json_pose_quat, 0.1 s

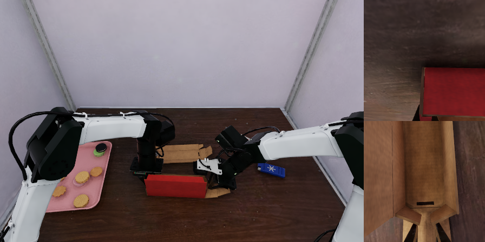R 245 -105 39, 3 49 -87, 100 -6 0, 19. L 252 115 37, -21 4 -98, -5 -100 -3, 8. Camera -161 -2 665, 77 0 -64, 0 -100 0
{"right": {"position": [0.245, -0.105, 0.039], "rotation": [0.175, -0.705, -0.662, -0.186], "gripper": 0.019}, "left": {"position": [0.252, 0.115, 0.037], "rotation": [0.018, -0.994, 0.026, 0.107], "gripper": 0.008}}

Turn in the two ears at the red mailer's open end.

{"right": {"position": [0.244, -0.109, 0.053], "rotation": [0.176, -0.704, -0.662, -0.188], "gripper": 0.030}, "left": {"position": [0.256, 0.115, 0.033], "rotation": [0.015, -0.994, 0.026, 0.101], "gripper": 0.000}}
